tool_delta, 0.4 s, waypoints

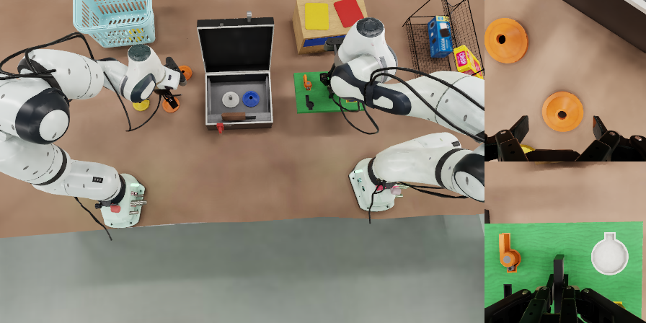R 334 1025 500, 0 100 0, 100 0 4, 13. L -326 1157 511, 1 100 1, 56 0 -83, 89. Camera 1217, -1 98 20, 100 1 0

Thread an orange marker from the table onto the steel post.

R500500500500500501487 L493501516500499499500
